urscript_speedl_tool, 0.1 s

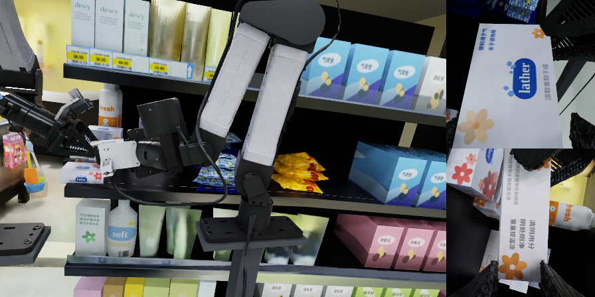R -194 182 596, -64 23 73, -24 -96 10, 32. L -282 193 601, 87 45 20, 26 -7 -96, 76. Camera 282, 3 24 97, 99 -14 0

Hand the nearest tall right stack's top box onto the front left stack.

speedl(in_tool([0.000, 0.000, 0.000, 0.00, 0.00, 0.00]), a=5) # right
rq_move(180) # right
speedl(in_tool([0.005, 0.003, 0.003, -0.01, -0.03, 0.01]), a=5) # left
rq_move(67) # left
